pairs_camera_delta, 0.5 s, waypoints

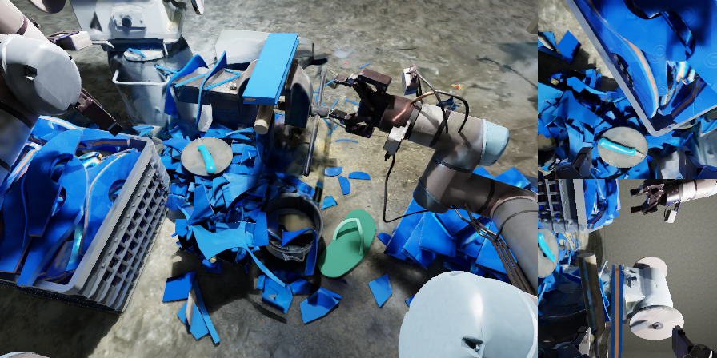R 140 -181 631, -86 -39 33, -4 -60 -80, 84. L -333 -120 597, 17 38 91, -73 -57 38, 87. Camera 857, 1 -56 -83

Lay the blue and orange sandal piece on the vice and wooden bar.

R: position x=+12 y=+9 z=-11 rotation rx=+0.1 ry=-0.3 rz=+0.2 grip=+3 | L: position x=+0 y=+0 z=+0 grip=+1
